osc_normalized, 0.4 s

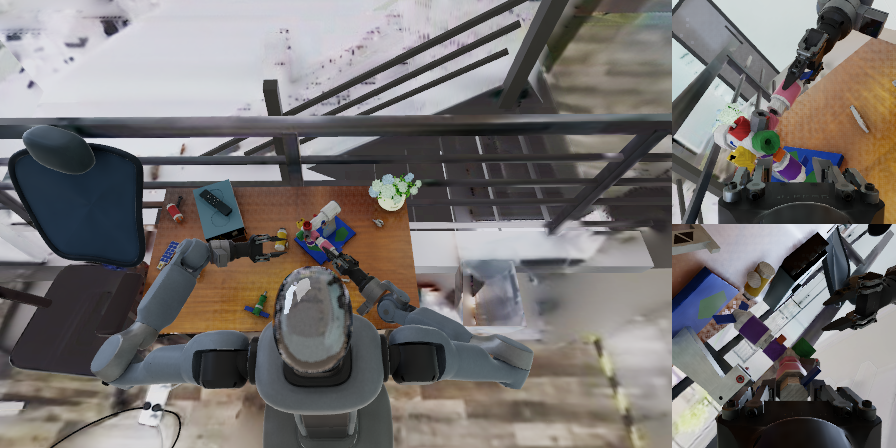R 409 -18 164, 73 69 1, -50 52 70, 34. L 425 131 154, 24 -90 -36, -74 6 -67, 44. Camera -157 -35 1370, 48 -1 -88, -2 -100 0

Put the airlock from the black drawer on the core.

[-0.004, -0.001, 0.001, 0.082, 0.072, -0.001, 1.00, 0.000, 0.000, 0.000, 0.000, 0.000, 0.000, 0.11]
